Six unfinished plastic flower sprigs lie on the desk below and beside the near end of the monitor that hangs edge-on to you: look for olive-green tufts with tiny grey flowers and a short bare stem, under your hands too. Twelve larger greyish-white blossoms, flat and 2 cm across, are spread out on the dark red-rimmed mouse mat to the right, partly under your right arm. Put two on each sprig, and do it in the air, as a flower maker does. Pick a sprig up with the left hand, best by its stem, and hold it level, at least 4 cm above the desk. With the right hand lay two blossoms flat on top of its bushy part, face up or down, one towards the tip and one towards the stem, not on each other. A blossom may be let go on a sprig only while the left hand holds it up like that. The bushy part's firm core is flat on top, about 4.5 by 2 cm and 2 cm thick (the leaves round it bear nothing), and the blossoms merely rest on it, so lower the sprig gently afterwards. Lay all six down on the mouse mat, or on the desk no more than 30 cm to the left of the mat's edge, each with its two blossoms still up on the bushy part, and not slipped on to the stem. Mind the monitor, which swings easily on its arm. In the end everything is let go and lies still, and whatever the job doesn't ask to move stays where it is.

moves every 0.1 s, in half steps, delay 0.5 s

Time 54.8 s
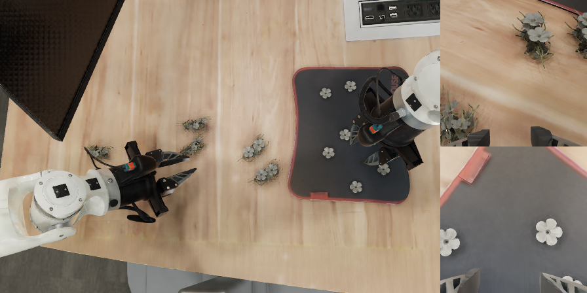C573 R533698295463591480452499588033e569603239 L450700292569564534545499411023e339629243

R521510492 L479508508
R517508493 L481506509
R511506496 L489502504
R510504496500498500500 L492502503500502500500
R510504496 L492502503
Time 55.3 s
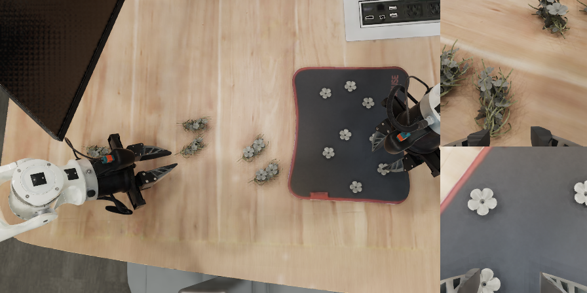C573 R542701293463590479451500587033e569603237 L441702295570564531540500408023e336624240

R510506496 L489504506500502500500
R510506496 L489502506
R509506494 L489502506502502500500
R506504497 L492502503
R504504497 L496502503
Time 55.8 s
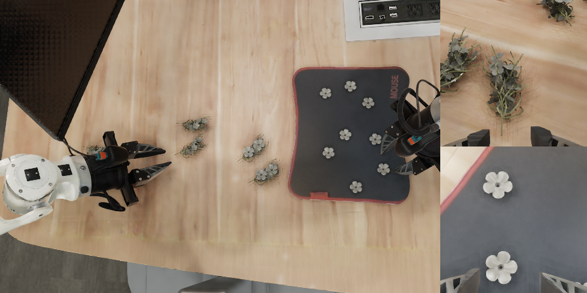C573 R546702292463590479451500587033e570604237 L438703296571564529539500408023e335623239

hold
hold
hold
hold
hold
